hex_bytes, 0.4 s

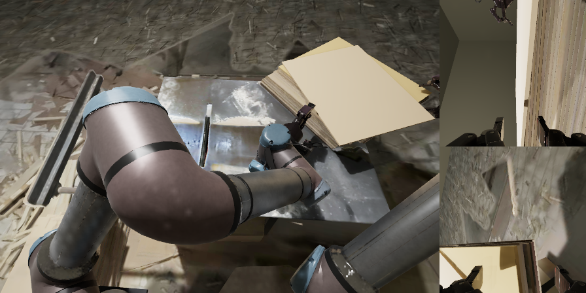R 745 644 615, -28 71 65, 28 70 -66, 88. L 300 622 541, 64 0 77, 0 100 0, 44. Camera 759, -3 84 54, 100 3 0

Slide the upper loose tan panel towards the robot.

8007FF7FE80080080000080480480880080080080E
